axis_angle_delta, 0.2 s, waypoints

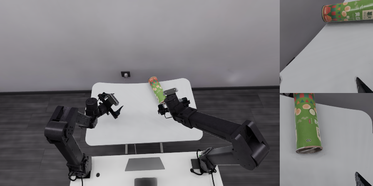R 322 -168 159, 71 -2 -70, 18 -96 20, 88. L 370 146 123, 65 -65 -40, -76 -57 -31, 88. Camera -83 7 976, 51 0 -86, -4 -100 -2

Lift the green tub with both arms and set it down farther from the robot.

right position: 2.8 2.8 -2.3; rotation: -0.67 0.74 0.00 14.5
left position: 4.2 -5.1 -2.1; rotation: 0.36 -0.13 -0.92 18.6
